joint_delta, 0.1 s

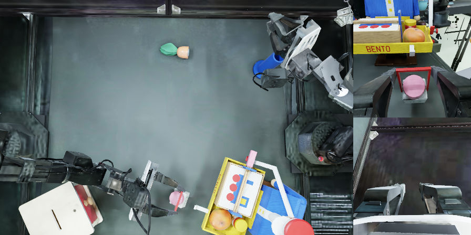R joints -42 -35 55 69 -15 -155, 281 -241 262, 80 53 -26, 21 15 97, 22. L joints -14 16 41 7 -50 -5, -149 -24 124, -35 -93 -15, -94 35 3, 51. Camera -7 3 835, 11 -4 -99, -1 -100 4

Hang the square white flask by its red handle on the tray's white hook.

R500500500500500500501 L498510486493470517489
